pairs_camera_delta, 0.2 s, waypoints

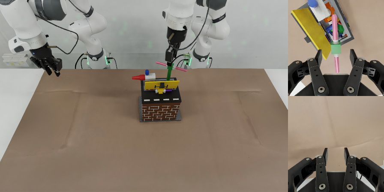R -427 -109 807, -1 61 80, -98 -18 12, 40. L 125 -162 766, -1 61 80, 43 -72 55, 60. Camera 876, 1 -60 -80

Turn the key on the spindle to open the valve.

R: grip=-1 | L: position x=+0 y=+2 z=+4 rotation rx=-0.1 ry=+0.0 rz=+0.0 grip=-1
